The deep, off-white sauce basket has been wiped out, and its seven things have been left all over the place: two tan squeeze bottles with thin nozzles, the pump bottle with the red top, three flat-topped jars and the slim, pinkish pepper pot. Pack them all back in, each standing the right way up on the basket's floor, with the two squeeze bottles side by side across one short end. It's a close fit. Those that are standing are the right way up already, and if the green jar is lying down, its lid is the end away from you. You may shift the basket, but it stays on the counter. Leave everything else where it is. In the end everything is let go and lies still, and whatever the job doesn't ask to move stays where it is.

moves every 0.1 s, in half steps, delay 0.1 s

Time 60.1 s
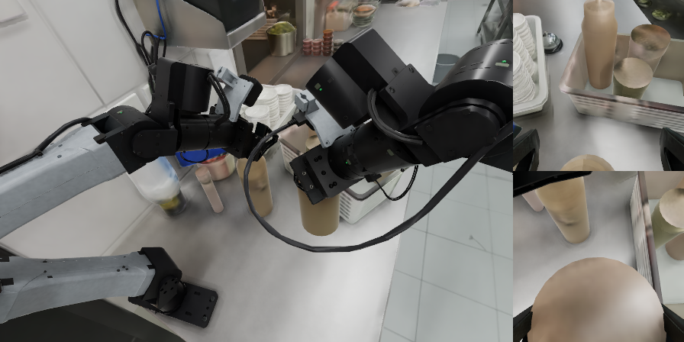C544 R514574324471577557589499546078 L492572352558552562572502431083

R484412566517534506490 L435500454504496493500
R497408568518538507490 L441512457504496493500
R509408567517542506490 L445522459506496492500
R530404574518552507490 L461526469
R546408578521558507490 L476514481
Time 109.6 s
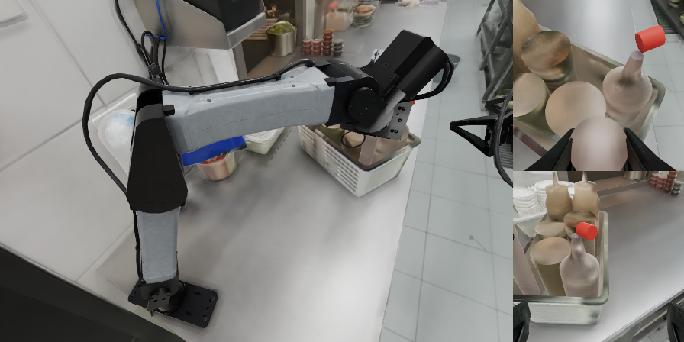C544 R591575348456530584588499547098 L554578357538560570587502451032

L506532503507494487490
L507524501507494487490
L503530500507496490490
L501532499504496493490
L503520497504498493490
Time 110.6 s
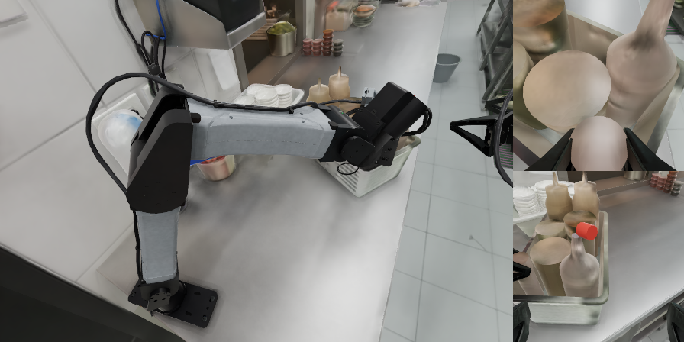C544 R591575348456530584588499547098 L554595358538559571588500453032

L499526496
L499526496501498501490
L500520497
L500516497
L500516497
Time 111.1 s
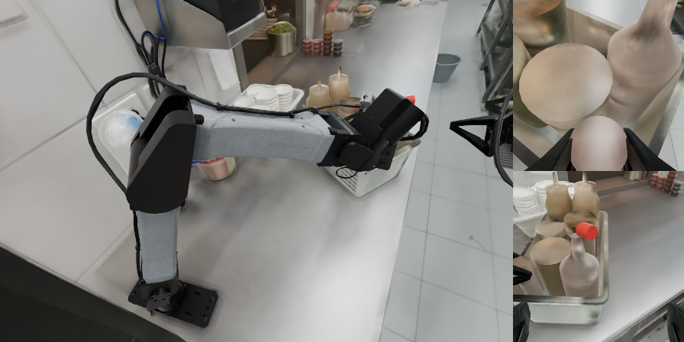C544 R591575348456530584588499547098 L554597357538559571588500452032

L500516497
L500516497
L500516497
L500516497
L499516499
L499508499
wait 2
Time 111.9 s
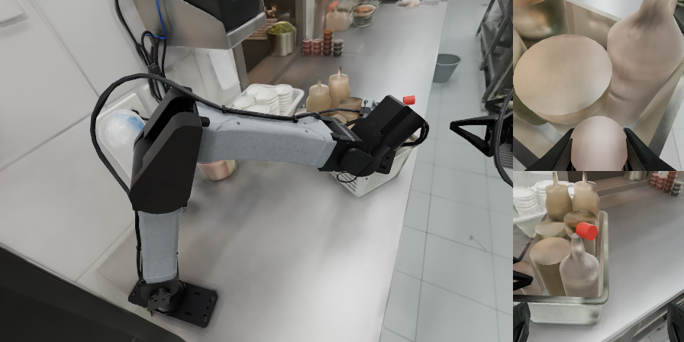C544 R591575348456530584588499547098 L554599357537558572588501453032

hold
hold
L500498500500500500518
L500498500500500500518
L500498500500500500516
hold
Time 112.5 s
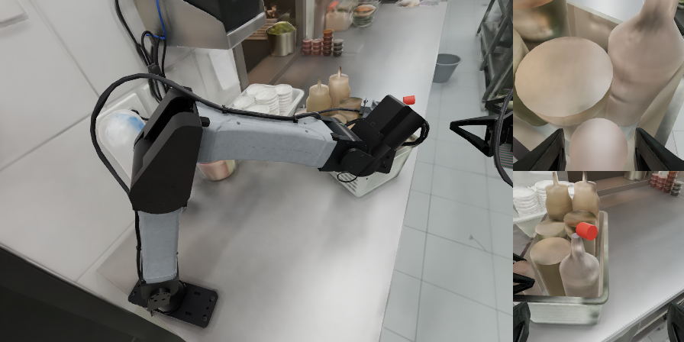C544 R591575348456530584588499547098 L554599357537558573589501454048

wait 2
L493494490
L489488483499500504500
L482468470499500504540
L473446464499500504540
L475422466500498500529
L479404470503496497510
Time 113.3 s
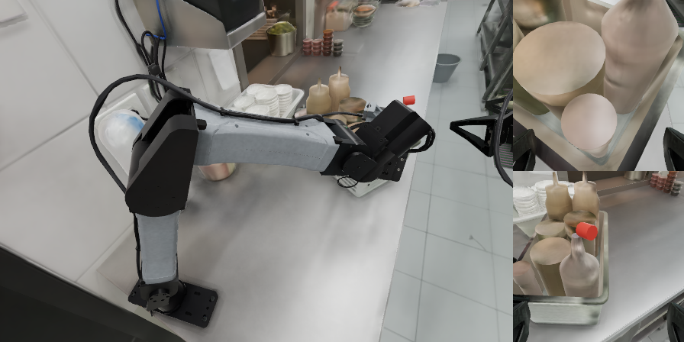C544 R591575348456530584588499547098 L553599352536560571588504453090

L480390474503496494505
L475388471503496494500
L462394473
L454400473501498496500
L461426483
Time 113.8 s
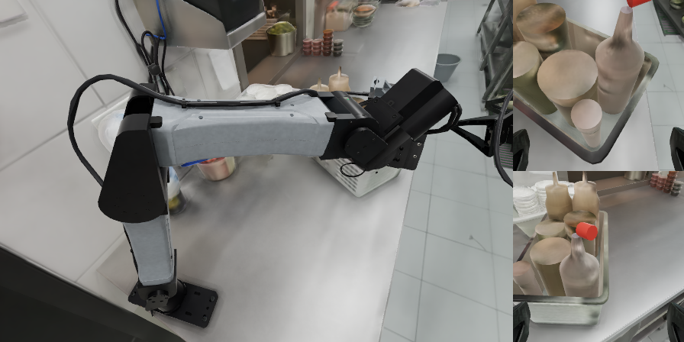C544 R591575348456530584588499547098 L551583346537558572588502453097

L470452493
L482472498
L486480500
L489478500
L489476500
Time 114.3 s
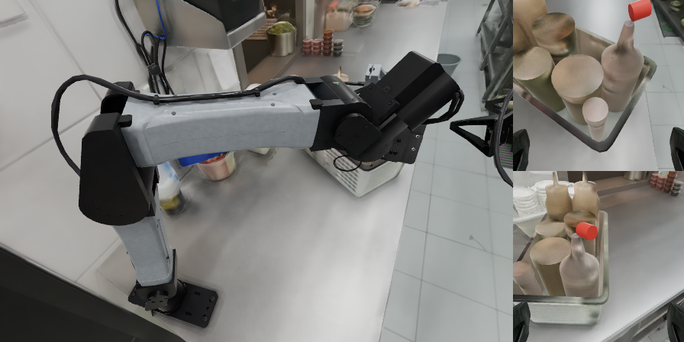C544 R591575348456530584588499547098 L548578345537558572588501453097

L492476500
L493476501
L496480501
L499490501
hold
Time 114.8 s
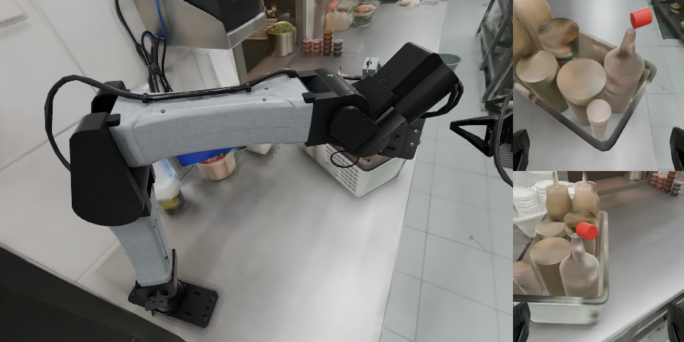C544 R591575348456530584588499547098 L547575345538558573589501454097

L501506501
L501506501
L501506501
L501506501
L503506500
L503506500
L503506500
L501504501
L503504500
L501504499
L501504499
L501504501
L501504501
L501504499
L501504499
L503504500
L501504501
L501504499
L501504499
L501504499
L501504501
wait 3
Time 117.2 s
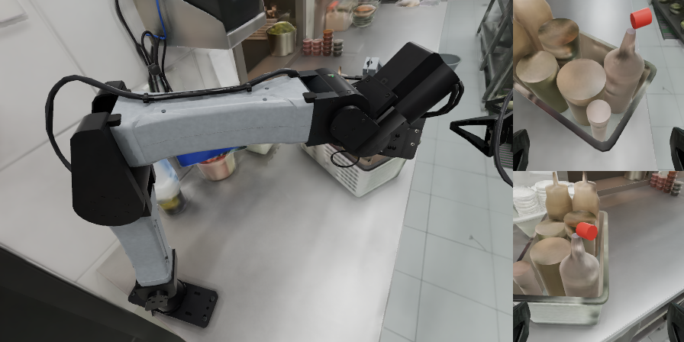C544 R591575348456530584588499547098 L547575345537558573589501454097

done
